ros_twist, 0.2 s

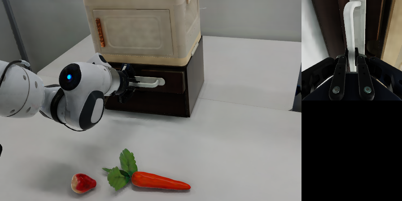R 849 21 161, 83 6 -55, 55 5 84, 16. Camera 59 -615 751, 67 50 -55, 52 -84 -12

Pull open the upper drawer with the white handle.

twist: {linear: {x: -0.130, y: -0.031, z: 0.001}, angular: {x: 0.00, y: 0.00, z: 0.00}}
gripper: {position: 0.000}
